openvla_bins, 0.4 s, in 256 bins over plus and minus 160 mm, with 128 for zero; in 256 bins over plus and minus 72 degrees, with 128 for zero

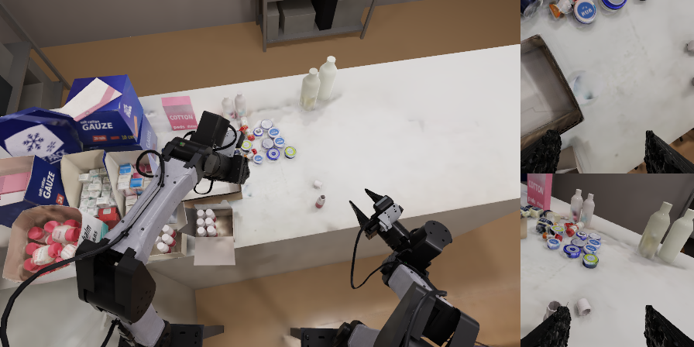R 259 65 774, -54 -69 48, 79 -61 1, 49. L -60 -2 796, 37 15 92, 92 11 -39, 55. Camera 878, 0 -44 -90

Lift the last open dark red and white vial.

128 128 128 128 128 128 135 206 146 141 158 157 169 152
